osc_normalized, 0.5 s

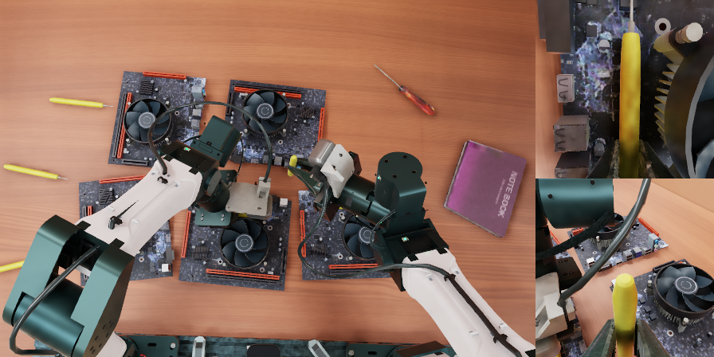R 324 -46 155, 47 81 -36, 86 -50 -2, 10. L 264 66 21, -16 -28 -95, -99 6 14, 10. Camera 148 1 863, 21 0 -98, 4 -100 1

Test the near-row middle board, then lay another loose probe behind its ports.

[0.000, 0.000, 0.000, 0.000, 0.000, 0.000, 1.00, 0.004, -0.001, 0.019, -0.005, -0.019, -0.005, 0.50]
